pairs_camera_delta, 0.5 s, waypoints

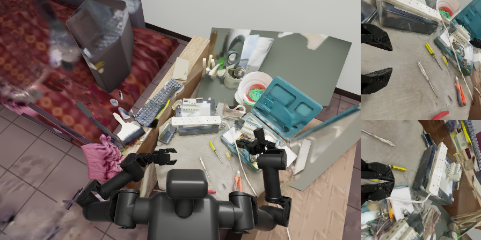R 356 139 1318, -50 -12 86, 82 -39 42, 0. L -28 230 1335, 68 9 73, 1 99 -13, 41. Camera 1384, 0 -50 -87

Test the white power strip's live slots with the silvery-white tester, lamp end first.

R: position x=-51 y=-72 z=+44 rotation rx=-4.9 ry=-5.3 rz=-4.4 | L: position x=+80 y=+8 z=+14 rotation rx=-0.5 ry=+0.2 rz=+33.7 grip=-1
